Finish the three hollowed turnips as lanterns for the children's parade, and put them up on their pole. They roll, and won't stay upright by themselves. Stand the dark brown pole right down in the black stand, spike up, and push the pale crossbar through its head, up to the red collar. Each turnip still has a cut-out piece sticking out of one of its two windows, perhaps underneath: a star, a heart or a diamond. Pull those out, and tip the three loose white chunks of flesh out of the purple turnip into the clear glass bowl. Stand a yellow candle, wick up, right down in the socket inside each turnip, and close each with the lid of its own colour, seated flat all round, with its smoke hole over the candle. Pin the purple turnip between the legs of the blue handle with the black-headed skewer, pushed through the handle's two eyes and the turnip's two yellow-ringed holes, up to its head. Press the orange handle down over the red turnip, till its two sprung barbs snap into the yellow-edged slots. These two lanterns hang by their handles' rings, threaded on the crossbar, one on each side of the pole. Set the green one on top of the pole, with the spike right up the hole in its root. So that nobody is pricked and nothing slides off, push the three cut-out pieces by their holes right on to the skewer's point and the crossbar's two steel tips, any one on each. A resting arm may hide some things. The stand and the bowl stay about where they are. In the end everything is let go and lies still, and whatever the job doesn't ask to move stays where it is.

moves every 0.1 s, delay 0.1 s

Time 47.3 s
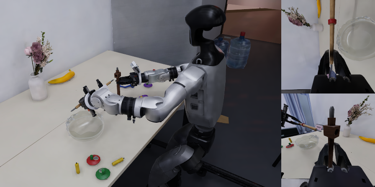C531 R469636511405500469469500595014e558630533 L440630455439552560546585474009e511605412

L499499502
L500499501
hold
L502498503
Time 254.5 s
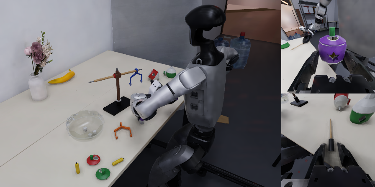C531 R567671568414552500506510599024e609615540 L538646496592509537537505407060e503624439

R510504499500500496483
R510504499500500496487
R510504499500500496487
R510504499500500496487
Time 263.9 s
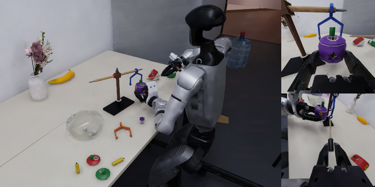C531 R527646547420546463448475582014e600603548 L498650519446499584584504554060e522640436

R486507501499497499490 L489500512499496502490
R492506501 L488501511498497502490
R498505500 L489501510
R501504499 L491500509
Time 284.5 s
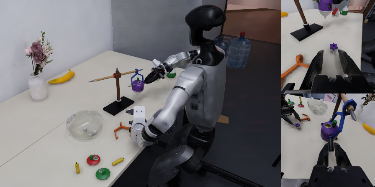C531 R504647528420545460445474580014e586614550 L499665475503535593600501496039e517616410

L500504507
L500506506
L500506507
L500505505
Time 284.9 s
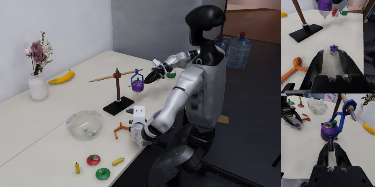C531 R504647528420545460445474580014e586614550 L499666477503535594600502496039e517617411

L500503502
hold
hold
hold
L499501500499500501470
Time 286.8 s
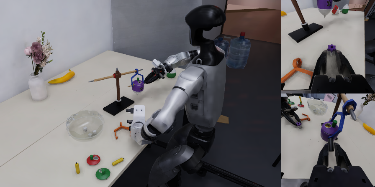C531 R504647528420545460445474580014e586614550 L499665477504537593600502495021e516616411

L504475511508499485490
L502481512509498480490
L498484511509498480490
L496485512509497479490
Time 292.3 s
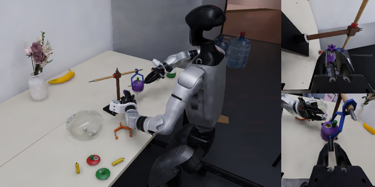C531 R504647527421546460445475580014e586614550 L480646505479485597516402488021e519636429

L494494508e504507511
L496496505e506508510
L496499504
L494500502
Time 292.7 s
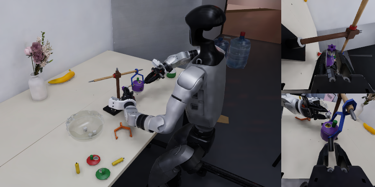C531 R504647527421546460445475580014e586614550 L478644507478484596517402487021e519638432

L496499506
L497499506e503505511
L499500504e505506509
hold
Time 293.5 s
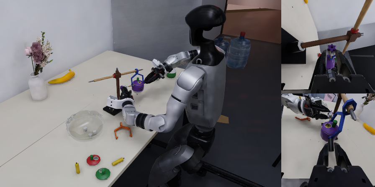C531 R504647527421546460445475580014e586614550 L477644509477485596517402488021e520639436

hold
L501500500
hold
L502500501
L502500501e506505506
L503500501e508506507
L502500500
L501500499
L503500501
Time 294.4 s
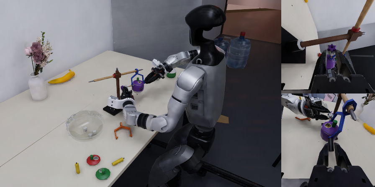C531 R504647527421546460445475580014e586614550 L477644509477485596517402488021e521641437

L503499501
L503499501
L504500503
L507500504e509505506
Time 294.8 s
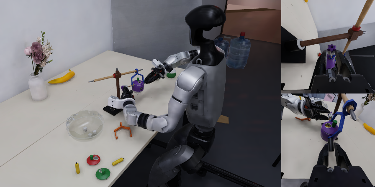C531 R504647527421546460445475580014e586614550 L478644510477485596517402489021e522641438

L507500504e509505506
L509500505
L512500506
L500500500500500500490
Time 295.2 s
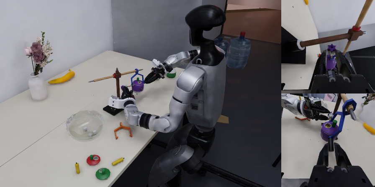C531 R504647528421546460445475580014e586614550 L478644510474485595518402489021e524642439

L500500500
L502501501
L502500501
L502500501
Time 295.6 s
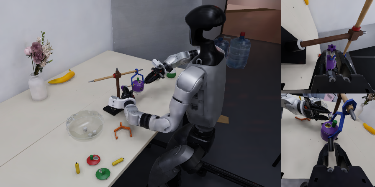C531 R504647527421546460445475580014e586614550 L478644510474485595518402489021e524642439

L502500501
L502501501
L501500500
L499500499
L498499497500502500490
L498499495501504500490
L499498496501503500490
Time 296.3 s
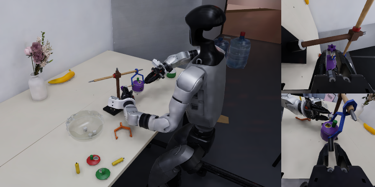C531 R504647527421546460445475580014e586614550 L477645509476485596518402489021e523642439

hold
hold
hold
hold
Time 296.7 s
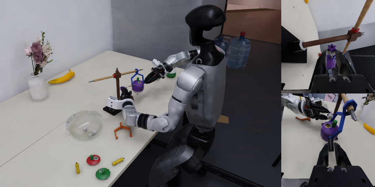C531 R504647527421546460445475580014e586614550 L477645508477485596517402489021e522641438

hold
hold
hold
L501499500
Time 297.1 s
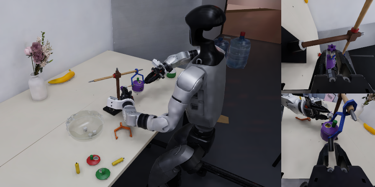C531 R504647527421546460445475580014e586614550 L477644508478484596517402488021e522641438

L502498500
L502498500
hold
hold
hold
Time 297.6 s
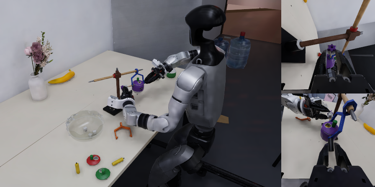C531 R504647527421546460445475580014e586614550 L477643509478484596518402488021e522641438

hold
hold
hold
L500501499
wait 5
L500501500
hold
L500502501
L501501501
L502502502
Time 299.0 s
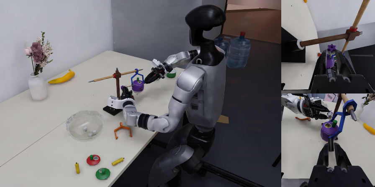C531 R504647527421546460445475580014e586614550 L478644508478484596517402488021e523641438

L502501502
L502500502
L502501502
L502501503
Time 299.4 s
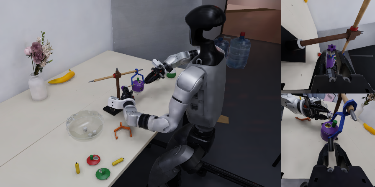C531 R504647527421546460445475580014e586614550 L478644508478484596517402488021e523642438

L503501503
L505500504
L506500505
L506500505
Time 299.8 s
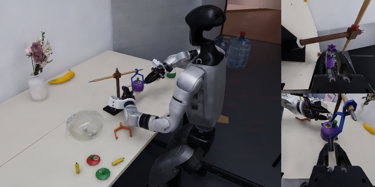C531 R504647527421546460445475580014e586614550 L479644509477484596517402488021e524642438

L506501505
L507501506499500500490
L507501505e508504506
L508501505
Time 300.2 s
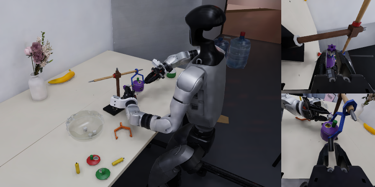C531 R504647527421546460445475580014e586614550 L480644511477484596517402488021e526643439

L507502504
L506501504498500501490
L507501505
L508501506
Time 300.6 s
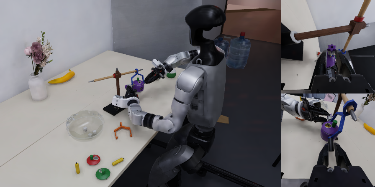C531 R504647527421546460445475580014e586614550 L482644512476485596517402488021e528644440

L507502505499500500490
L505501504
L503501503
L503501503
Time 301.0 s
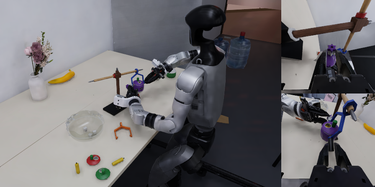C531 R504647527421546460445475580014e586614550 L483644513476485596517402489021e529644441

L503501502
L503501502
L503501502
L503501502
L503501502
L502501502
L502501502
L502501502
L502501502
L502501502
L502501502
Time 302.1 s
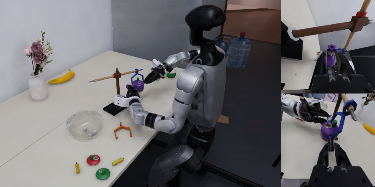C531 R504647527421546460445475580014e586614550 L484644513476485596517402489021e529645441

L502501501
hold
L501500500500500500514
L501500500500500500512
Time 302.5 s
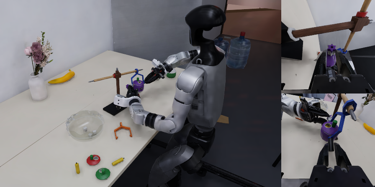C531 R504647527421546460445475580014e586614550 L484644513476486596517402490022e529645441

L501500500500500499508
hold
L499499499
L499498499
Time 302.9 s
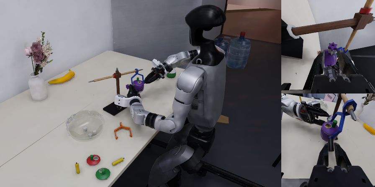C531 R504647527421546460445475580014e586614550 L485645513477487596516402490032e530645441

L500499490
L503500482
L504499477
L502497480
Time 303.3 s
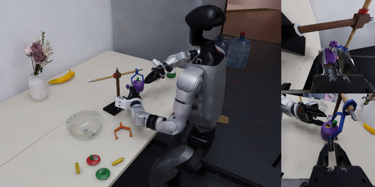C531 R504647527421546460445475580014e586614550 L486646510477488596516402491032e531645439

L501497483
R498501503 L500497489
R497501506 L499497494
R496501507 L498496497
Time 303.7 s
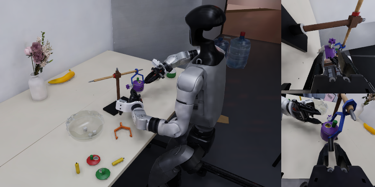C531 R504647528421546460445475580014e586614550 L487647505477487596516402491032e533644435

R495501507 L498497497
R494500507 L498497497
R494501507 L498498497
R496500504 L497498497
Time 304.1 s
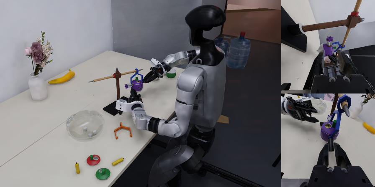C531 R503647530421546460445476580014e584614550 L487646505477486596516402490032e533644435

R498500502 L497498497
L498499498
L498499498
L499499498
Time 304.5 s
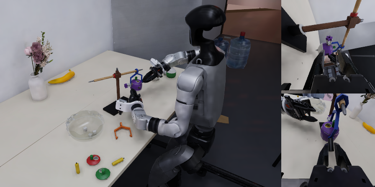C531 R502647531421546460445476580014e584615550 L487646505477486596516402490032e533644435

L498499498
L498499498
L499499498
L499499498
L498499498
L498499499
L498499499
L498499499
L498499499
L498499499
L498499499
L498499499
L498499499
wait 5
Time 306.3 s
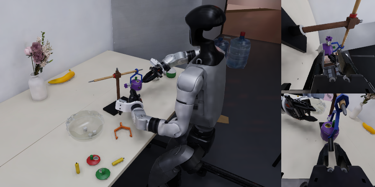C531 R502647531421546460445475580014e584615550 L486646505476486596516402490032e533644435

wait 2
R500500500500500500517
R500500500500500500517
R501501500500500500513
R501502501
R501502501
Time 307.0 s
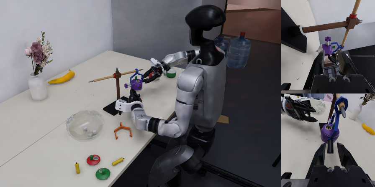C531 R502647531420545460445474580030e583615550 L486646505476486596516402490032e533644435

R502503501
R502503501
R513497507
R524491513
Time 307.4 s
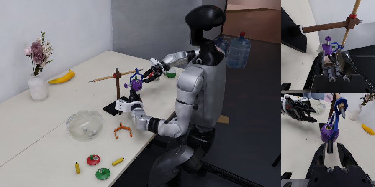C531 R502647531420545460445474579030e584615550 L486646505476486596516402490032e533644435

R517503518497503502500
R502516519494504506500
R496518517496505505500
R496524522498507503510
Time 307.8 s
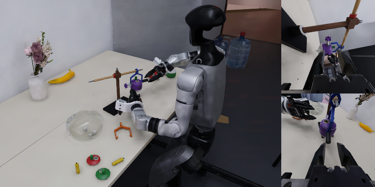C531 R505649537417540461449476582030e587616549 L486646505476486596516402490032e533644435

R495529522496509503510
R494533523495510502505
R498530525494514499507
R501526526493517496507
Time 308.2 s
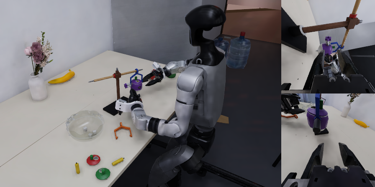C531 R502657543412534467459478588041e584623546 L486646505476486596516402490032e533644435

R505518523493520494509
R508513520492521492505
R512506514493520490507
R513501512493520489505
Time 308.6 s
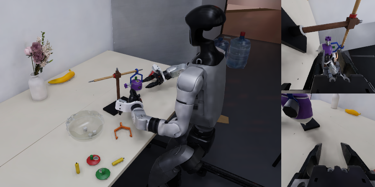C531 R503663551409538486479487597051e585625545 L486646505476486596516402490032e533644435

R516498510494519488507
R517496507493519488505
R520494507494519487507
R522492507494519487505
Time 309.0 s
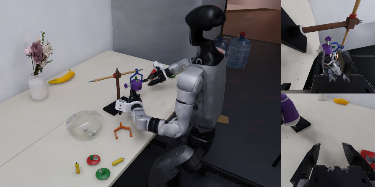C531 R508661556413549505502493600060e590620547 L486646505476486596516402490032e533644435

R524491507495519487507
R526491508495519487505e511487502
R529491509496518487507e511487501
R531489512497518487505
